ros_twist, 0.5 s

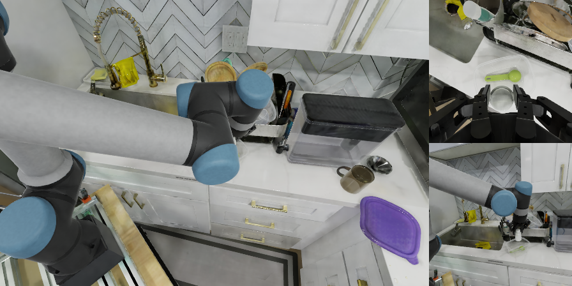R 550 -98 172, 14 31 -94, 92 -40 0, 35. Camera 227 -385 678, 42 47 -77, 75 -66 0

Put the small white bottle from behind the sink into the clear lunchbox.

twist: {linear: {x: -0.010, y: 0.011, z: -0.167}, angular: {x: 0.00, y: 0.00, z: 0.00}}
gripper: {position: 0.000}
